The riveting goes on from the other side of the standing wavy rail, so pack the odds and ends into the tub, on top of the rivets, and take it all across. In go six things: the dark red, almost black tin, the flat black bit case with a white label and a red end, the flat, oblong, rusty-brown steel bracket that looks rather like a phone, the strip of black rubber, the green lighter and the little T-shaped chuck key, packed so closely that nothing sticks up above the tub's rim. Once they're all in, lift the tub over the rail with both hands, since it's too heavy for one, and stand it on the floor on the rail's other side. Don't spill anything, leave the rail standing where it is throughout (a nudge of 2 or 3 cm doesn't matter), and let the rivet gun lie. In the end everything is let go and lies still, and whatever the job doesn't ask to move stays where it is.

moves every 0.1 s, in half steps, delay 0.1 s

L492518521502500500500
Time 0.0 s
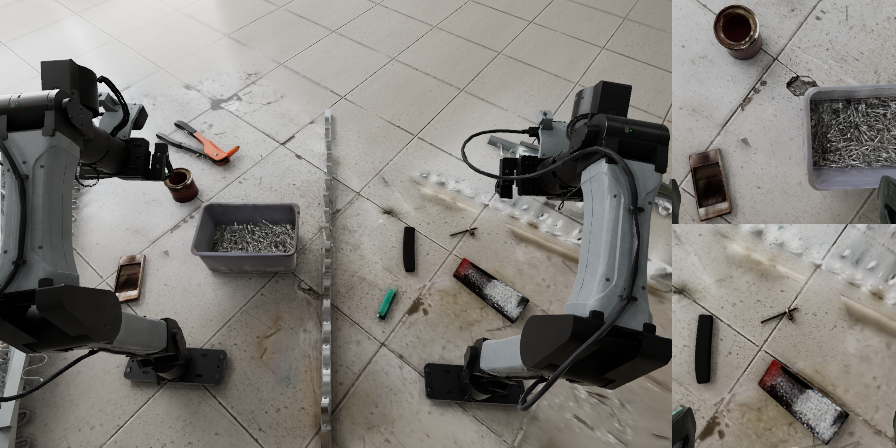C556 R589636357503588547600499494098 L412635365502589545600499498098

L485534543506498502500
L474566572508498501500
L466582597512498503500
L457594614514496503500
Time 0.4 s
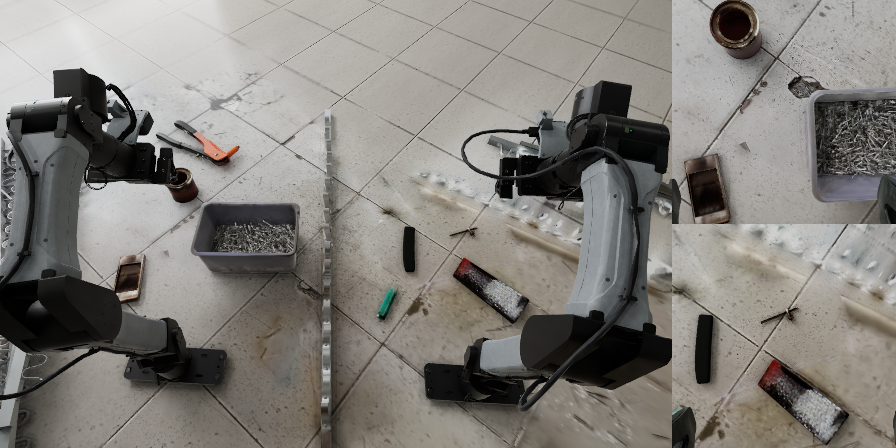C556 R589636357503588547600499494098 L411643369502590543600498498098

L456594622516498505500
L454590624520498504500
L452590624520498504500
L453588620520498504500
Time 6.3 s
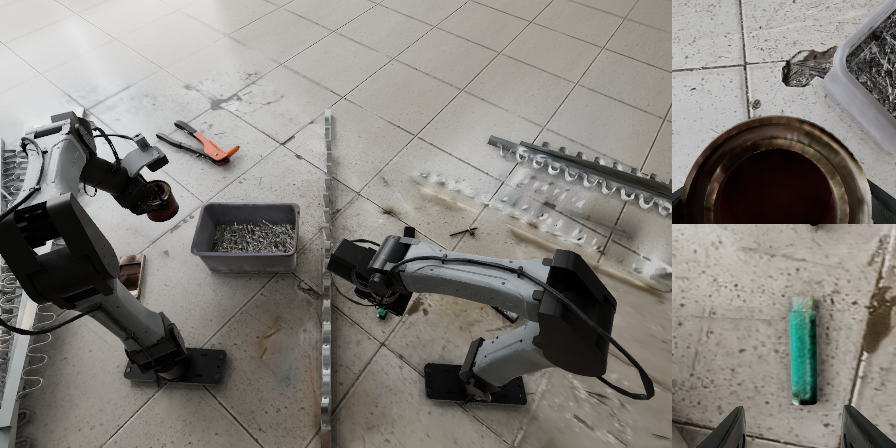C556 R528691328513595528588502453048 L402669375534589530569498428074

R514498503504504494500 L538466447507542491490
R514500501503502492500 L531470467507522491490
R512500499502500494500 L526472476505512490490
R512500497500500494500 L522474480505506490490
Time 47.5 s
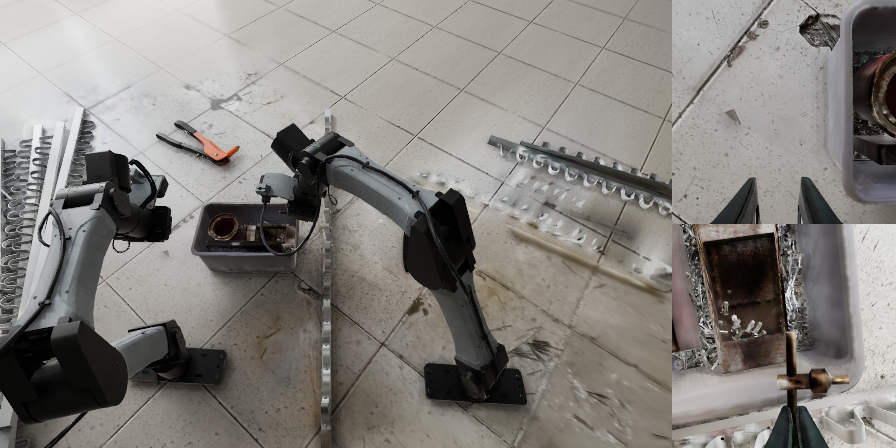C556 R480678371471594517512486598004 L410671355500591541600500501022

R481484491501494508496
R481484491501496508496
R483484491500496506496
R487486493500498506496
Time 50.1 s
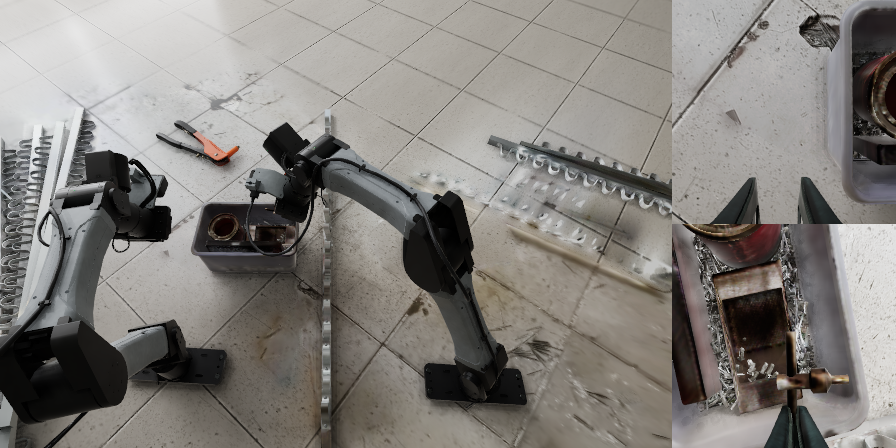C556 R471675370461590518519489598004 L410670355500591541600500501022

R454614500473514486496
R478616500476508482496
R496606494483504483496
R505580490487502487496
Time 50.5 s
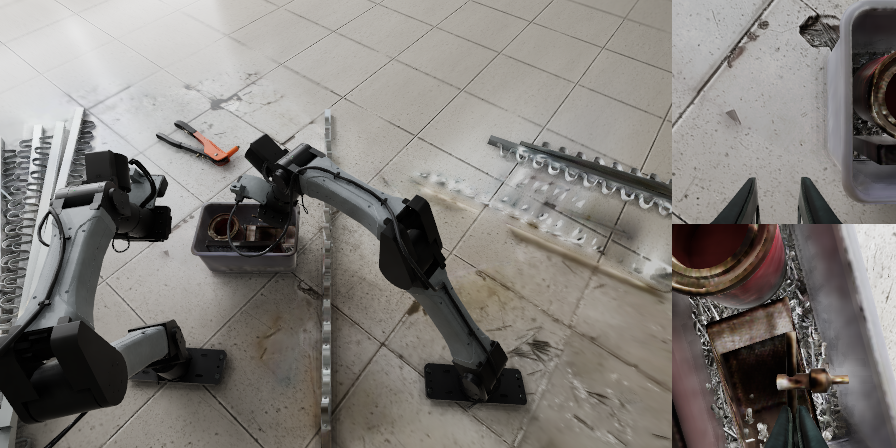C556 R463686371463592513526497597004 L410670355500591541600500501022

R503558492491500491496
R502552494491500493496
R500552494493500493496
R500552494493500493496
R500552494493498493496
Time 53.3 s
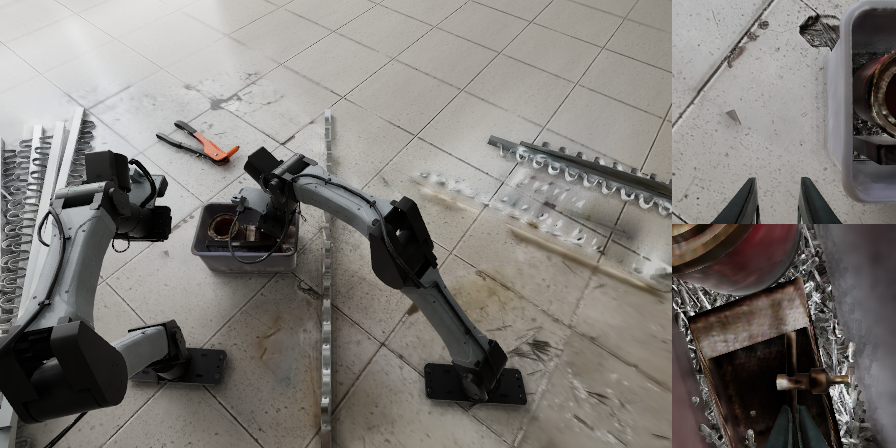C556 R463694370467594509526500597005 L410670355500591541600500501022

R502500502500502500507
hold
hold
hold
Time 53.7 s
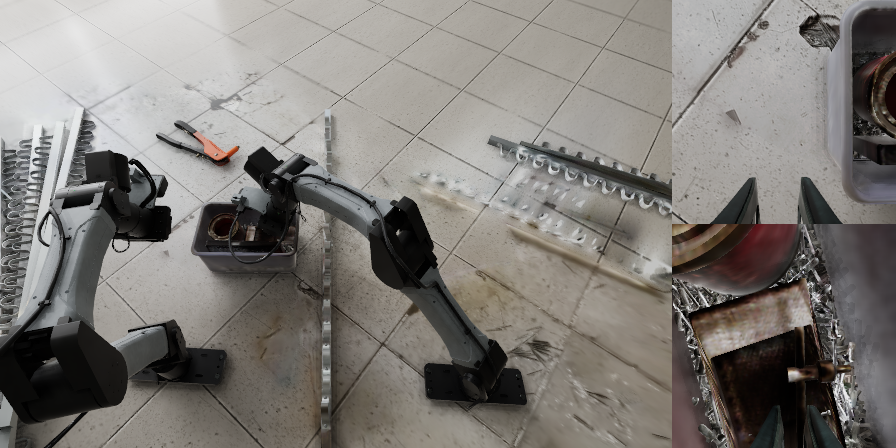C556 R463694370467594509526500597013 L410670355500591541600500501022

hold
R500470500507500507500
R498440502513500517500
R500414500516500521500
R498390502520500524500
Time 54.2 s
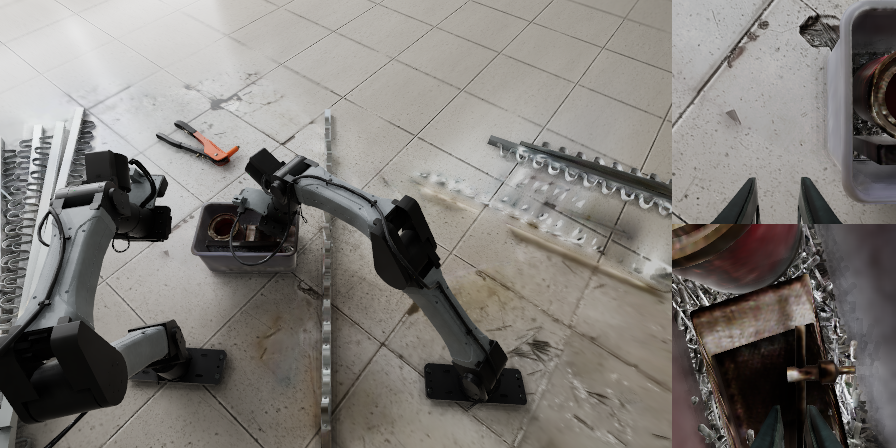C556 R464694369466593509526500597013 L410670355500591541600500501022

R506378502518502523500
R522382498513504517500
R565394491511520513500
R607408485507538509500
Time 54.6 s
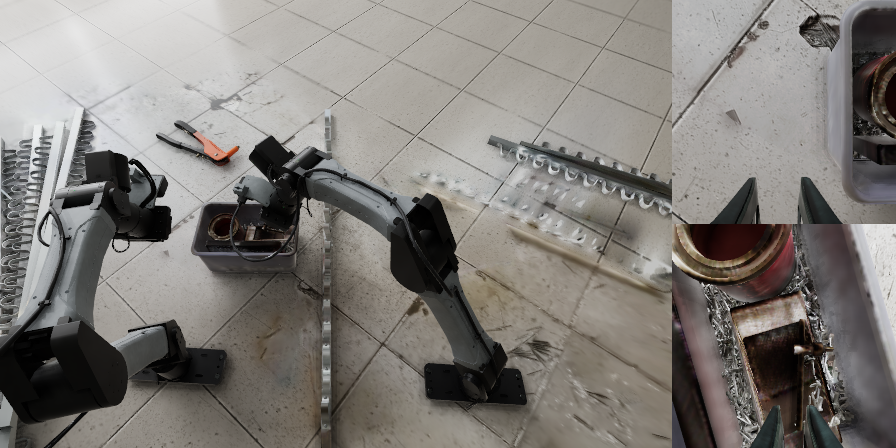C556 R465681368459590516527496596013 L410670355500591541600500501022

R646444488505562508500
R651464502507578509500
R653496508507588509500
R651514510507594509500
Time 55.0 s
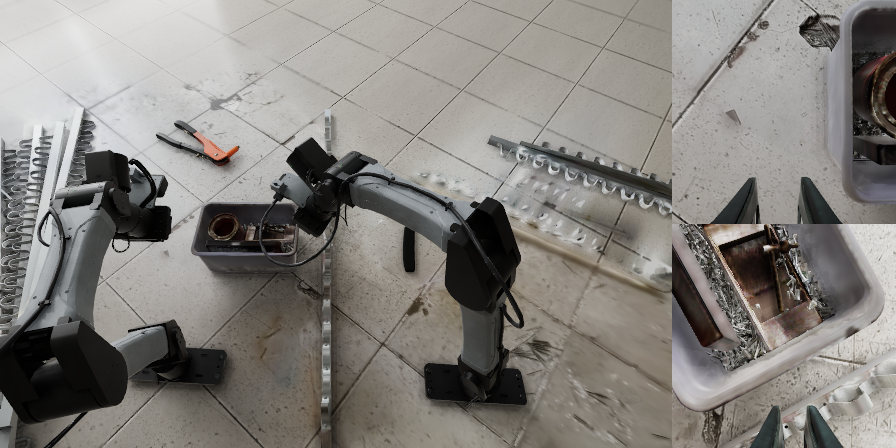C556 R488676362465591523551498586013 L410670355500591541600500501022

R651520510507596509500
R653518510509598509500
R653514512511598509500
R655516510511598509500
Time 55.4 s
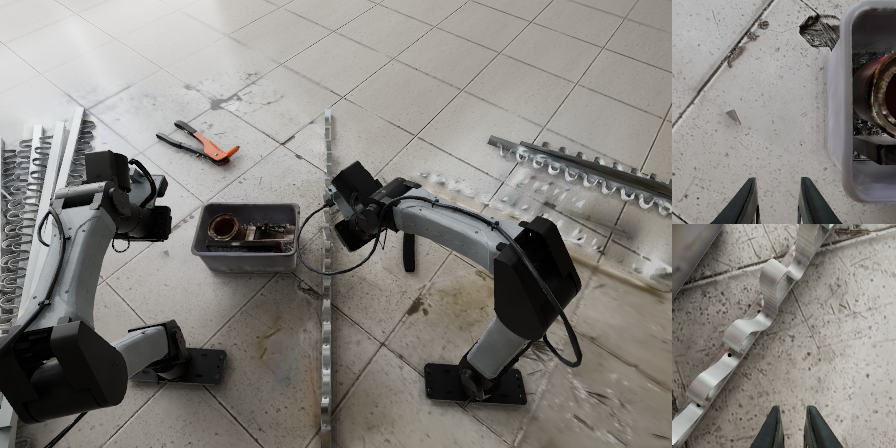C556 R513684359480592533584499555013 L410670355500591541600500501022

R655520506511596507500
R655524502510594505500
R629518502510580503500
R605510504510568503500
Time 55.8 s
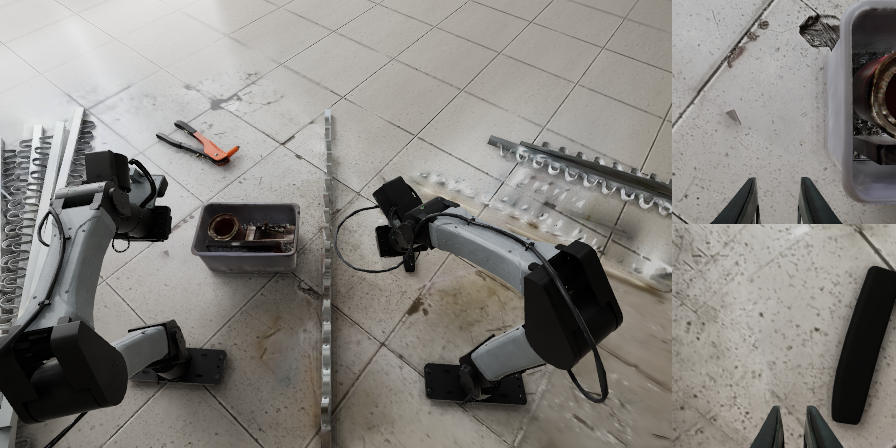C556 R538691358497592538599499511013 L410670355500591541600500501022

R561498509510544503500
R533490509510526501500
R515486509510512501500
R511486507510508499500
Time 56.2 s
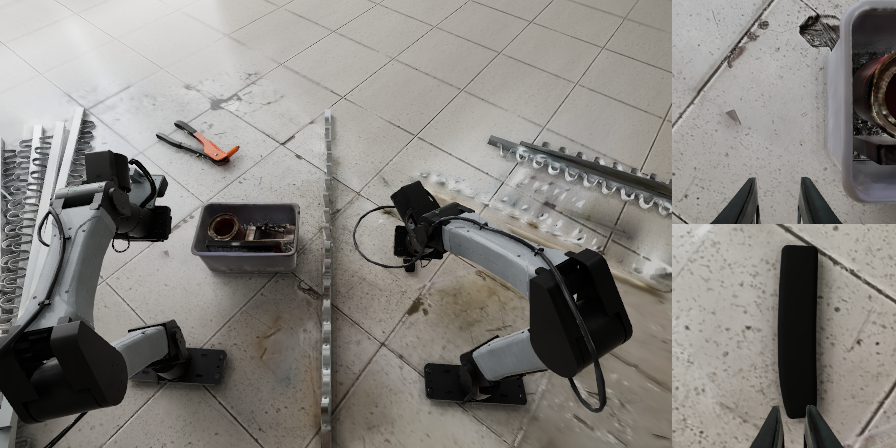C556 R547693358504592538599500490013 L410670355500591541600500501022

R511486507510506499500
R513486507510506499500
R510488505508504497500
R508494503506504498500
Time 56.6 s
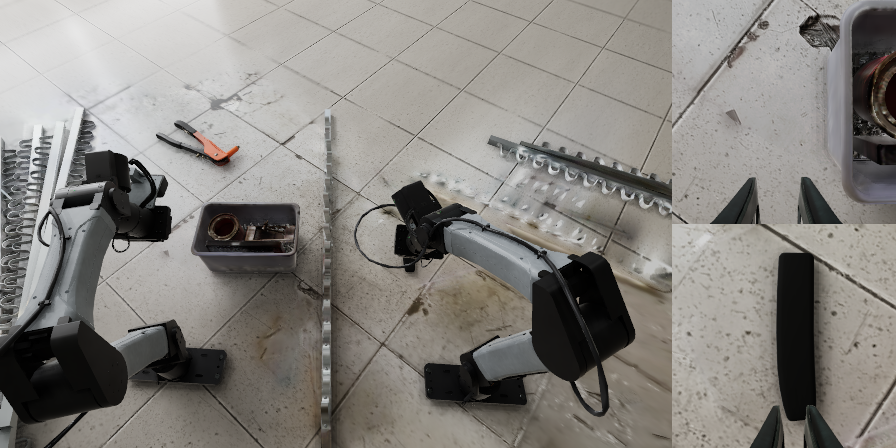C556 R547692358504592540599501488013 L410670355500591541600500501022

R504500502
R502502500
hold
hold
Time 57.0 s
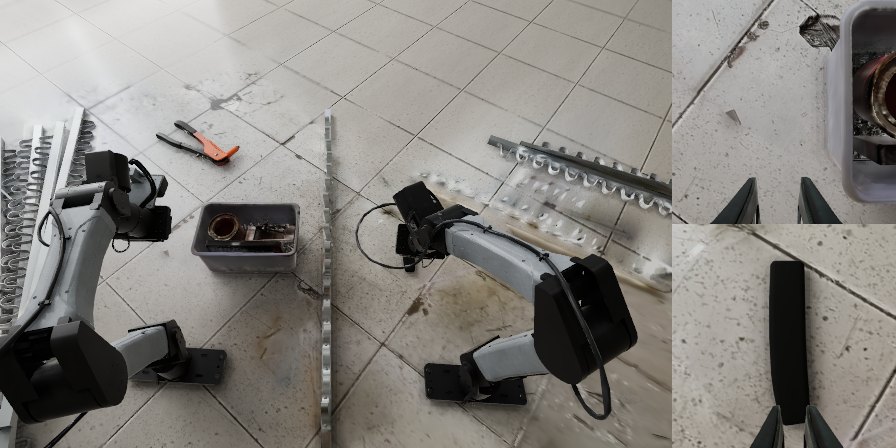C556 R548691359506591542599500486013 L410670355500591541600500501022

hold
R499516512500498502540
R498534524502498502540
R499554534500498502526
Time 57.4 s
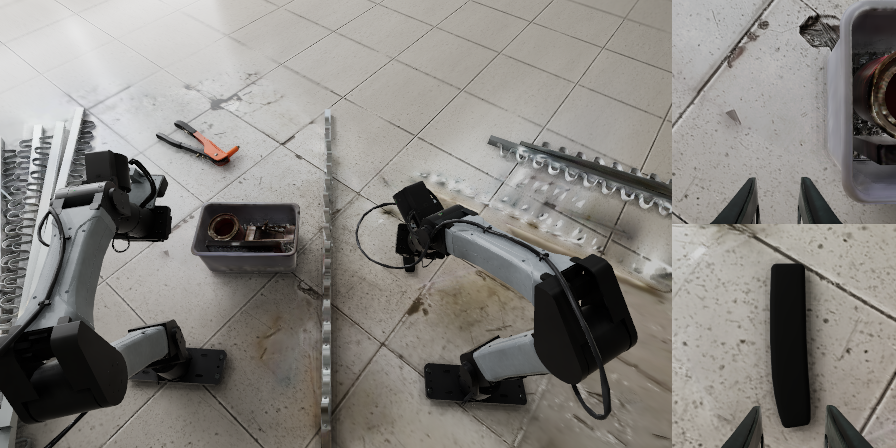C556 R548692360505590543599501486042 L410670355500591541600500501022

R499570538498496500505
R497576538
R495574539500494502500
R492562531500492504500
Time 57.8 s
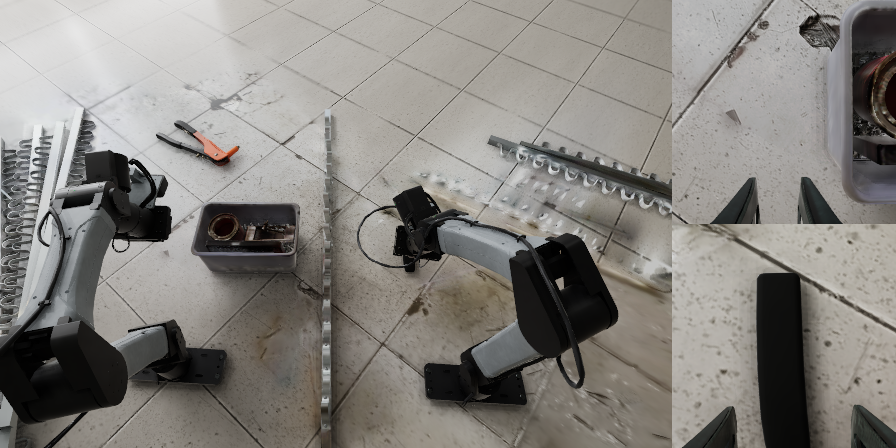C556 R550702364508590542599499484057 L410670355500591541600500501022

R492550525498492504500
R491530517498494504500
R491520511498494504500
R490514503496494502500
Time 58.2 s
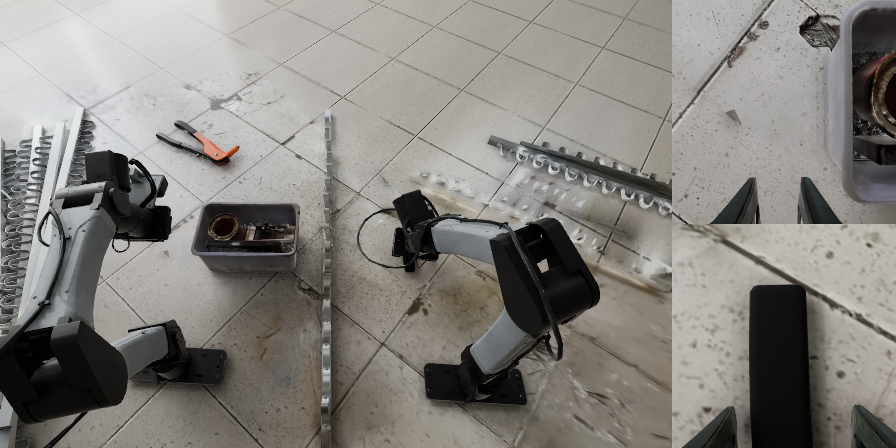C556 R550708367507590543599499485057 L410670355500591541600500501022

R492514501496494502500
R494516496494494502500
R494516496494494502500
R496514496494496500500
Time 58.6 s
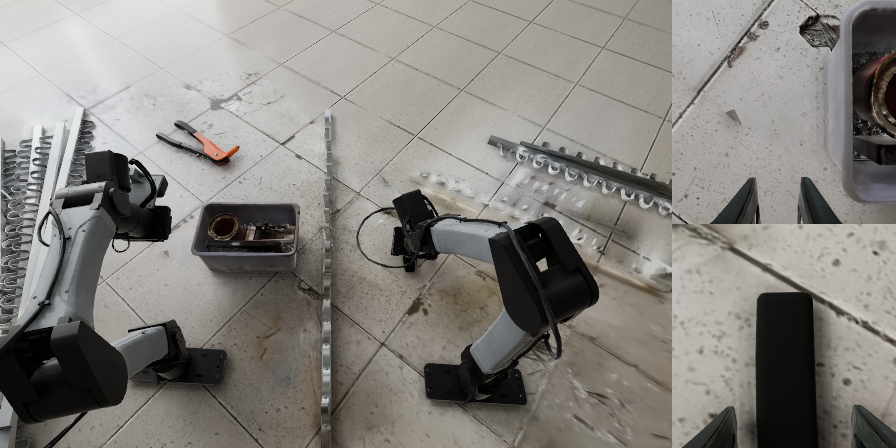C556 R550708368506590544599500486057 L410670355500591541600500501022

R498508496
R498504498
hold
hold
R498502498498500500460
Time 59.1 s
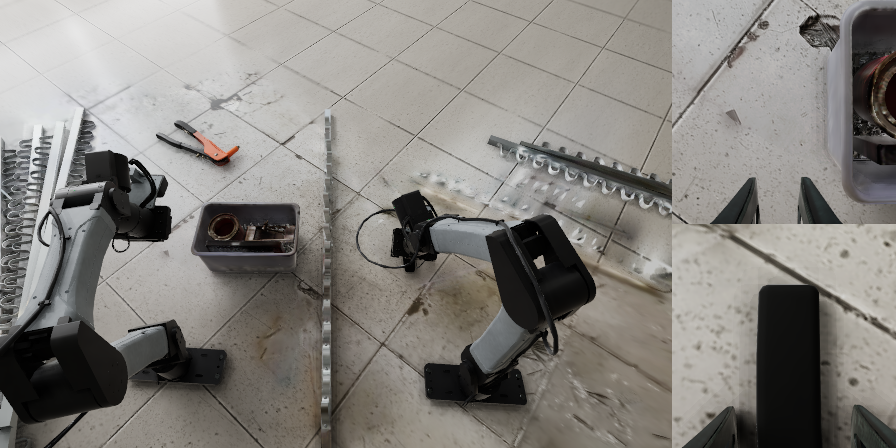C556 R550709368506590543599500487057 L410670355500591541600500501022

R498502498498500500460
R502500498498500500461
R500500500498500500470
R498500500500500500470
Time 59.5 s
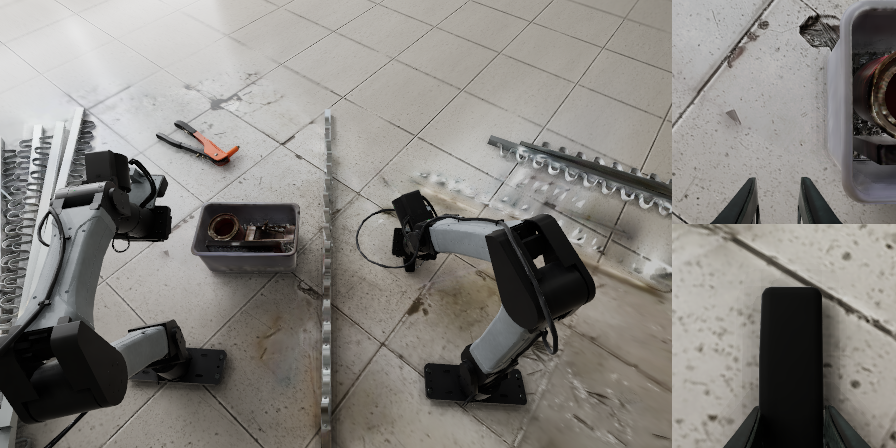C556 R549709368505590543599500487030 L410670355500591541600500501022

R500500500500500500470
R498470498504492502490
R496440496508484501490
R476390498520458502490
R454346504537438505490
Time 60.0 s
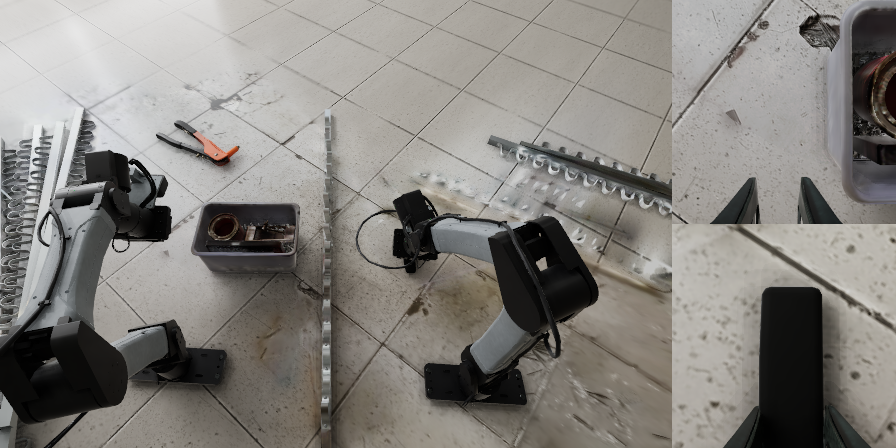C556 R549707366503591542600500492030 L410670355500591541600500501022

R409342511537424505490
R373360512530420502490
R338402509516424495490
R330434502506430494490
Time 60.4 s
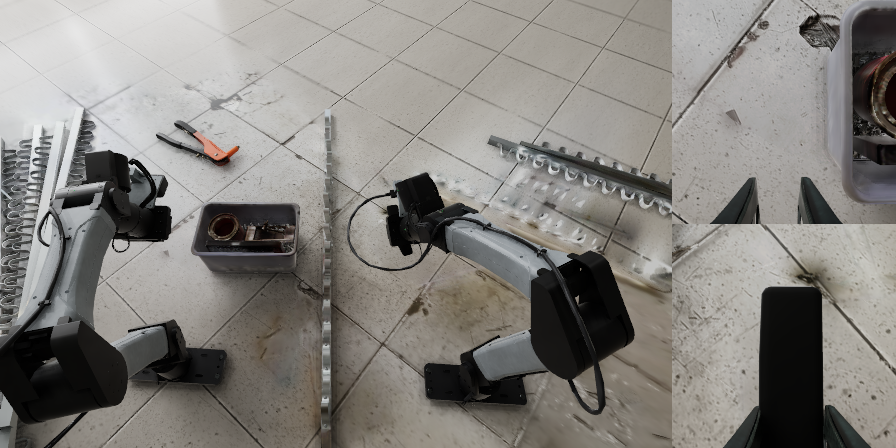C556 R536685369484583553597502526030 L410670355500591541600500501022

R331454497497438490490
R335458497495442490490
R335452495497444492490
R335448493497444492490
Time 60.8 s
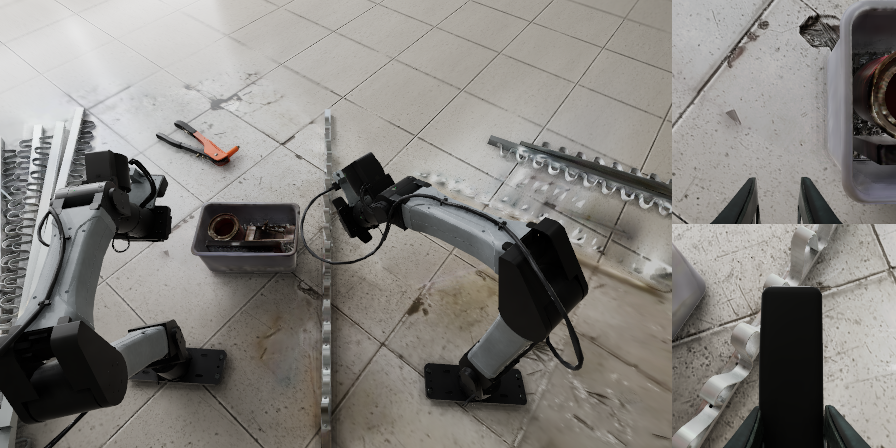C556 R511680369472585545584499554030 L410670355500591541600500501022

R339450491495444492490
R341454489493444491490
R351462488495448492490
R361470487495450492490
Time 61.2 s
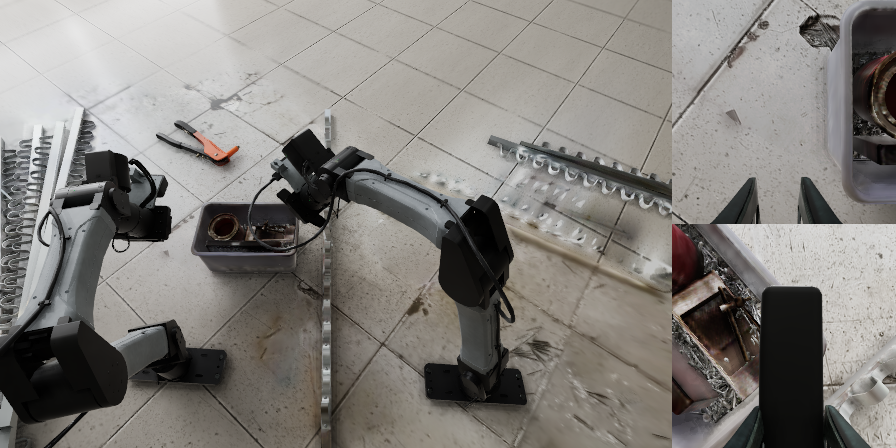C556 R478671372462586533563498578030 L410670355500591541600500501022

R406506483495462492490
R444536482498472494490
R488540479495484492490
R495518488500492496490
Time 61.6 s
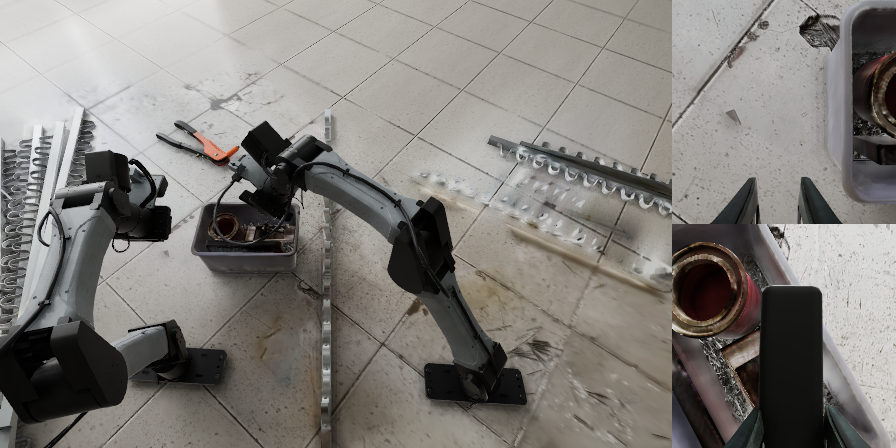C556 R462673372459588524547498588030 L410670355500591541600500501022

R490500495
R490496495
R490496495
R490496495
R492496495
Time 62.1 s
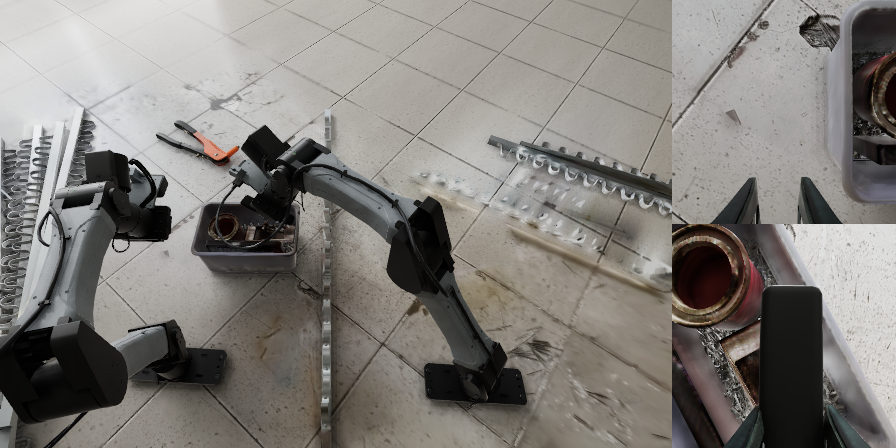C556 R462675371460589523546497589030 L410670355500591541600500501022

R492496499
R496496500
R498496502
hold
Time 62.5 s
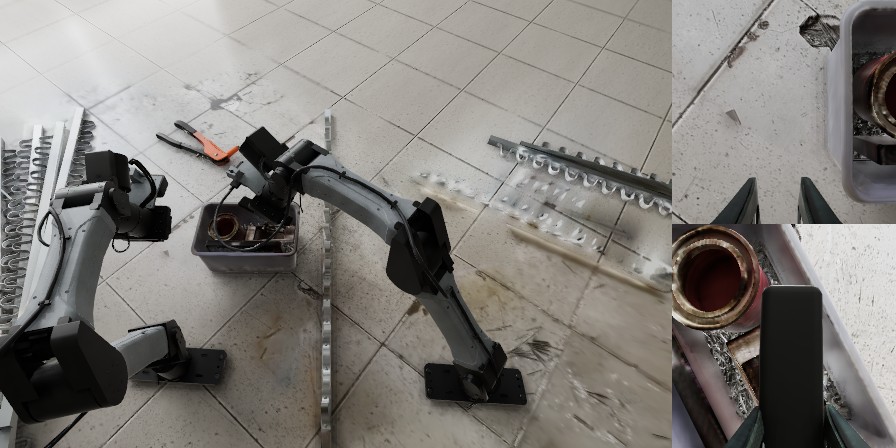C556 R461675370459588523545497589030 L410670355500591541600500501022

hold
hold
hold
hold
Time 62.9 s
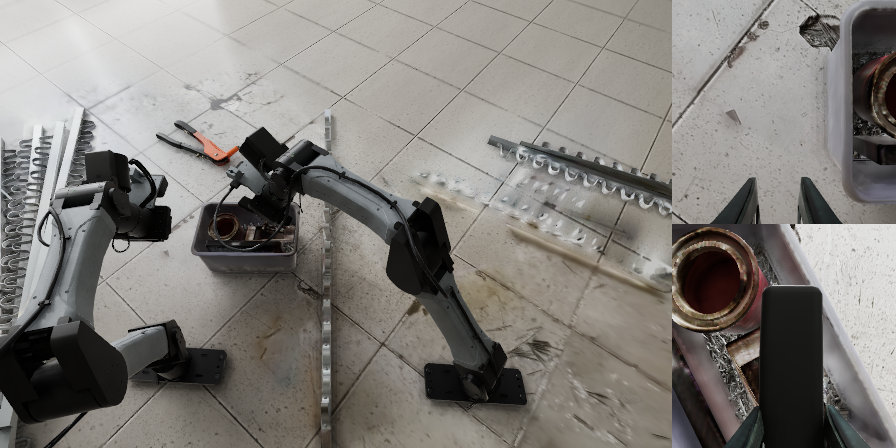C556 R461675371459588523545497589030 L410670355500591541600500501022

R502496502
R500496500
R500496500
R502524500496500496490
R502550500493498493490
R500574498487498483490
R496592500482498477490
R496594500482500479490
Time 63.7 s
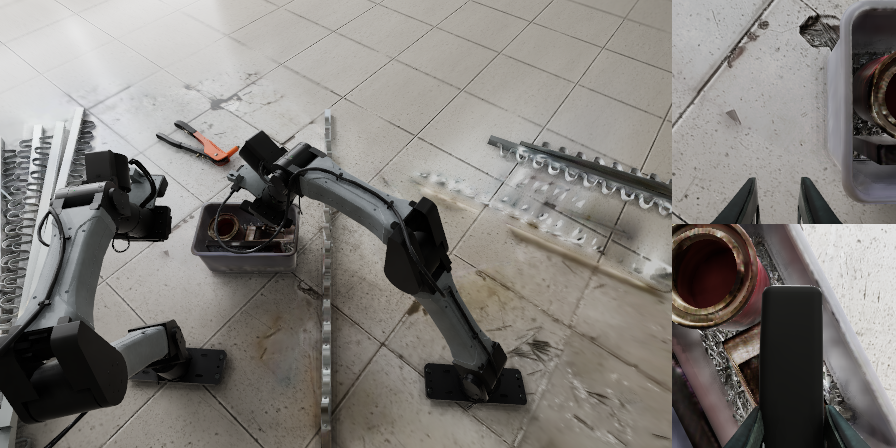C556 R461679371462590521544498590030 L410670355500591541600500501022

R504580494487500483490
R509546489491500489490
R504520494496500494490
R504518494496500496490
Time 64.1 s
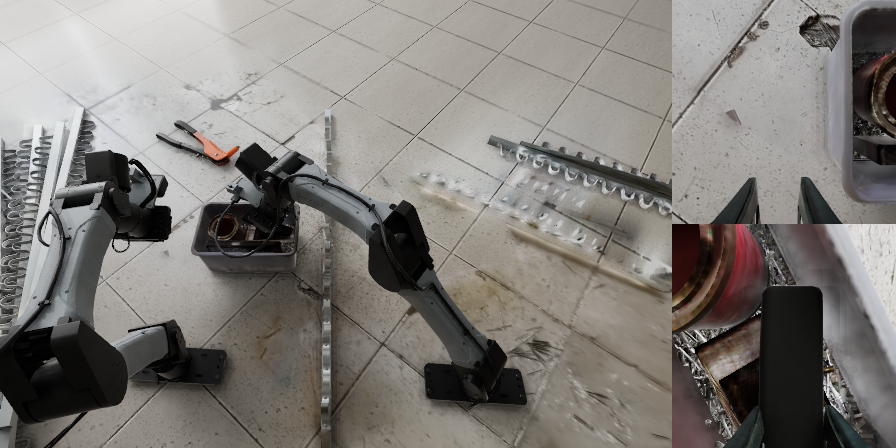C556 R460689371468593517544499590030 L410670355500591541600500501022

R504518494496500496490
R504518494496500496490
R502514496
R502512496
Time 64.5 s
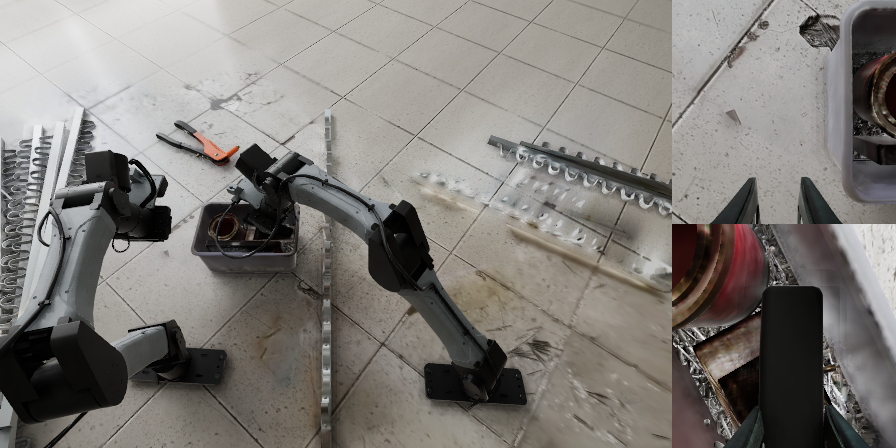C556 R461690371468593516544500590030 L410670355500591541600500501022

R502512496
R502512496
R502510496
R502506496
hold
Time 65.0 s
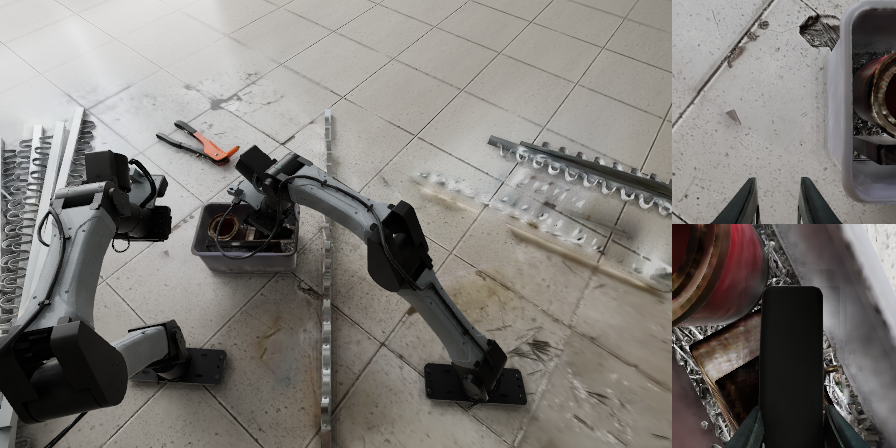C556 R461691371469594516544500590030 L410670355500591541600500501022

hold
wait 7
R500498502500500500514 L524508500502500502500
R500498502500500500508 L548516502
R500498502500500500507 L570524500
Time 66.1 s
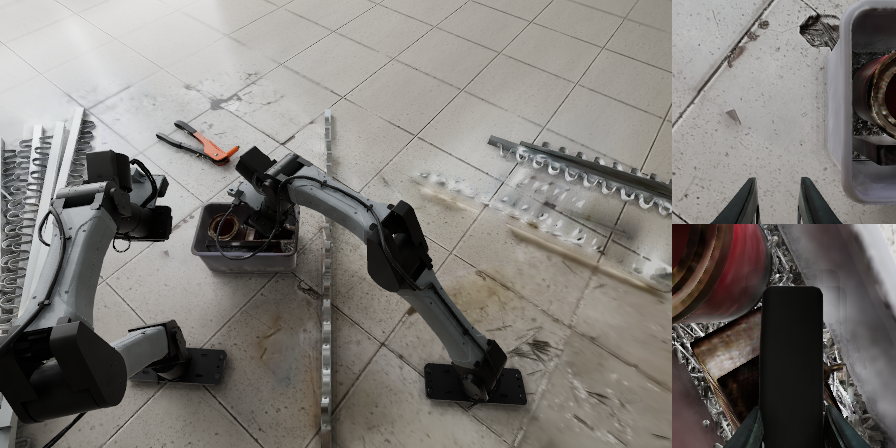C556 R461692370469594515544500590035 L412671355500591541600500500022

R498498502 L570526496502492498500
R494468504509500511500 L538518499502488498500
R491438509516500521500 L510510501504486500500
R498420506520504522500 L494506504504486500500
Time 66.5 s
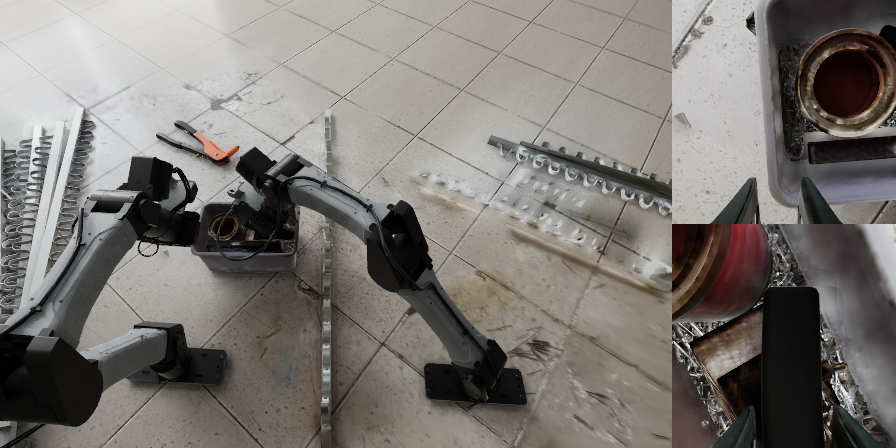C556 R461693370470594514544501590038 L424674355502591540600500495022

R495386510524506528500 L494506502502490500500
R507370507524530524500 L494506500502494500500
R522372504521554516500 L496506500
R547390490517586511500 L498506500
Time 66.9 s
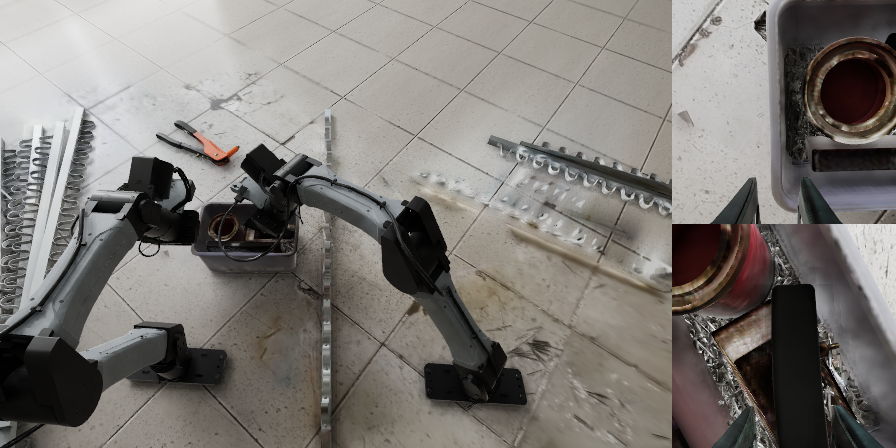C556 R462684369464591521549499587038 L423674355501591541600499500022

R569408482513610507500
R588428475509626507500
R597438478511636507500
R591454485511624509500
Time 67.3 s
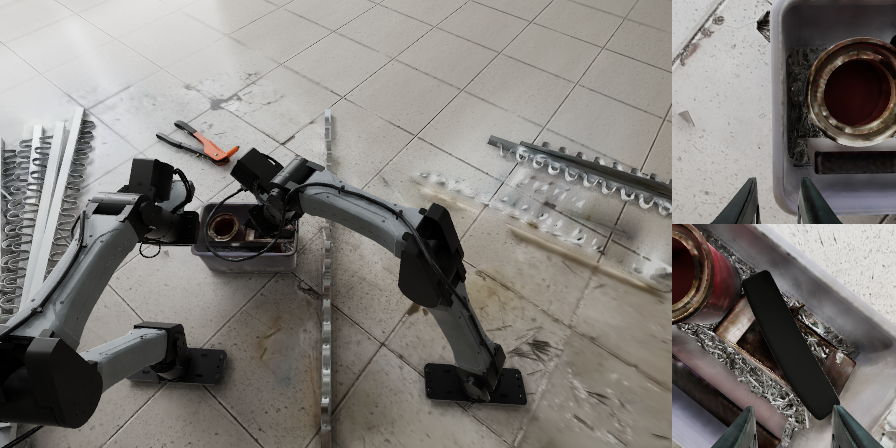C556 R468674363476590538582498557038 L423674355500591542600500501022

R582466491511612509500
R564490499513582509500
R550510504513560507500
R537508507512536503500
